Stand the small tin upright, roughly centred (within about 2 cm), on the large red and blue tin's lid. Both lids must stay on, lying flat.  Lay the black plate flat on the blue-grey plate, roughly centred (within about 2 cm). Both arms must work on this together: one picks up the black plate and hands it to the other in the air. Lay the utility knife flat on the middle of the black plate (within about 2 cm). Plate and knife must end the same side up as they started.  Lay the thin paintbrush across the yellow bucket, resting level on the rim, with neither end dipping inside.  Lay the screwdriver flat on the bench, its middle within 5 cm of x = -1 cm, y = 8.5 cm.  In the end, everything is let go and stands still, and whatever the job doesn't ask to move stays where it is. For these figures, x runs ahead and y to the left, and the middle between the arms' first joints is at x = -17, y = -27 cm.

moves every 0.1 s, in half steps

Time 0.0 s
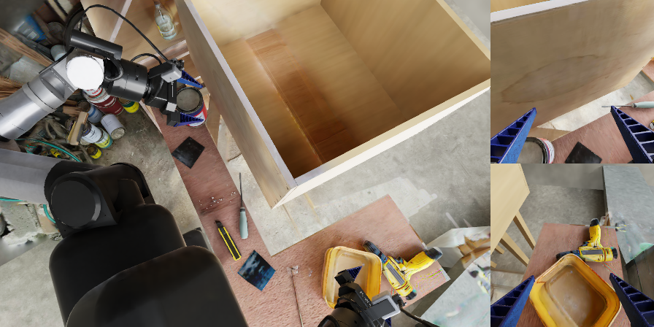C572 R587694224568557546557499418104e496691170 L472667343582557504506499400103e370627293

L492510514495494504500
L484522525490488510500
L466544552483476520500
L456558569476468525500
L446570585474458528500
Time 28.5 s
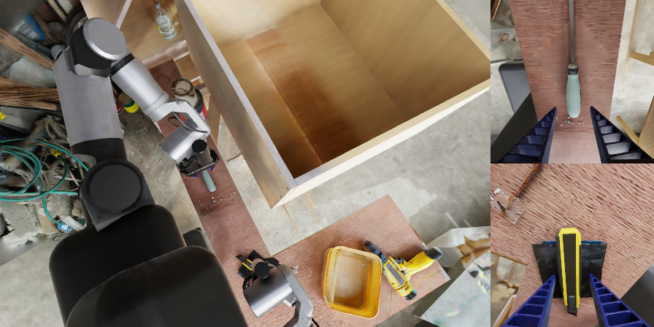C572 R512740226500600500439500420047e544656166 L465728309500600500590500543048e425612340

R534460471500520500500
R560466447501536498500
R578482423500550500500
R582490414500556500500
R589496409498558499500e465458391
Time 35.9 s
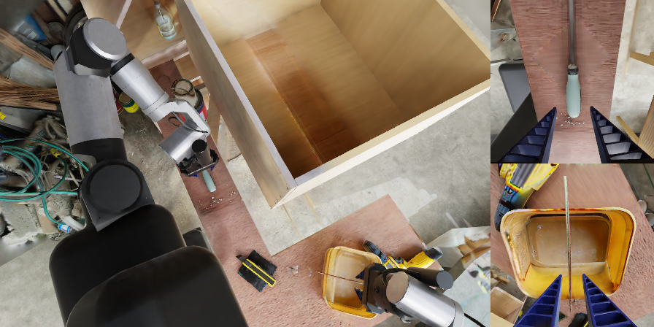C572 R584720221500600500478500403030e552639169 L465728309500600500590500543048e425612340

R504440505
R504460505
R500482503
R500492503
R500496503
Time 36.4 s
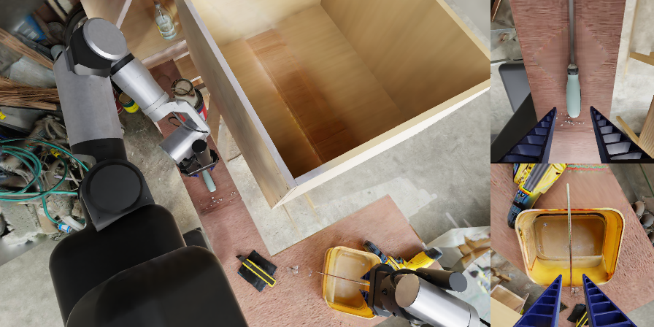C572 R585711221500600500478500402030e553635168 L465728309500600500590500543048e425612340

R500496503
R500496503
hold
hold
hold
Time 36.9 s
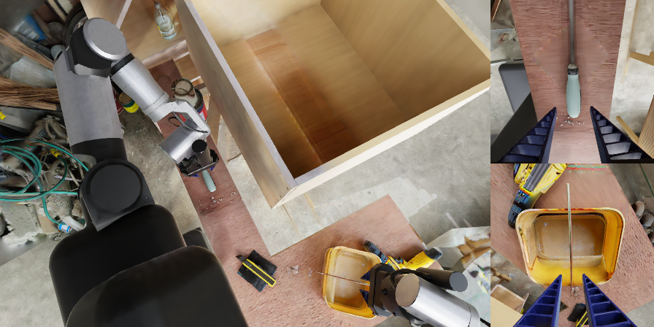C572 R585711221500600500478500402030e553635168 L465728309500600500590500543048e425612340

hold
hold
hold
hold
hold
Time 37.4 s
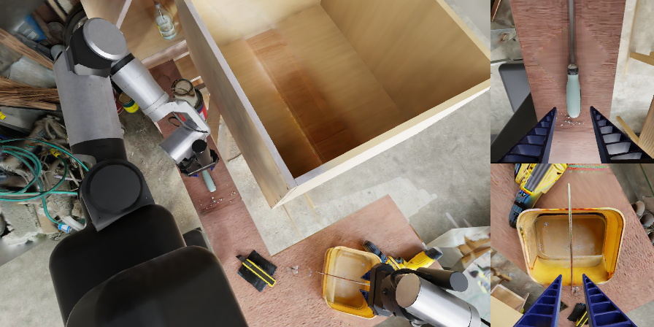C572 R585711221500600500478500402030e553635168 L465728309500600500590500543048e425612340

done
